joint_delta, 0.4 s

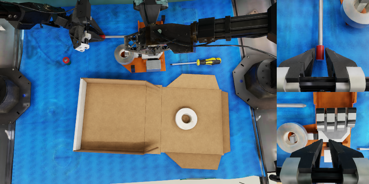R joints -9 16 8 -19 65 90, 127 -56 95, 31 -1 -95, -1 -100 0, 9. L joints 46 14 42 -87 33 123, 208 112 25, -4 -71 -70, -100 2 4, 13. Camera -170 -7 771, 20 -1 -98, -6 -100 0

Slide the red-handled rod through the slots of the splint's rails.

R500500500500500500501 L486509482484492508487
